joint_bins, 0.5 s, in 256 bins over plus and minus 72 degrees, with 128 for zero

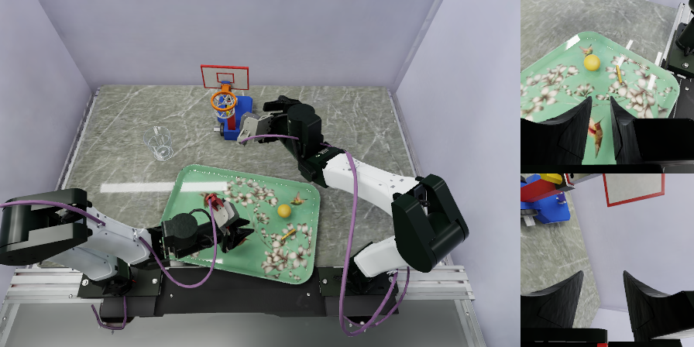R joints 33 80 48 20 8 -71, 397 -100 250, 87 44 -21, 32 -18 93, 56. L joints -75 80 10 60 -10 -5, 122 -20 104, 44 -88 -18, -89 -45 5, 24. Camera -197 -38 878, 53 -2 -85, -1 -100 1

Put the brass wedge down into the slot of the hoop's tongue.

128 128 128 128 128 128 165 110 165 150 125 110 124 70
